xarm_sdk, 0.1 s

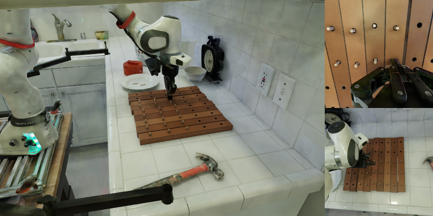R 573 42 35, 0 0 -100, -1 100 0, 5. Camera 344 -796 500, 19 83 -52, 97 -23 0
arm.set_servo_cartesian([572.5, 42.4, 35.2, 179.9, 0.1, -179.2])
arm.set_gripper_position(47)

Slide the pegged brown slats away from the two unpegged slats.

arm.set_servo_cartesian([572.1, 22.1, 31.2, 179.8, 0.1, -178.6])
arm.set_gripper_position(0)
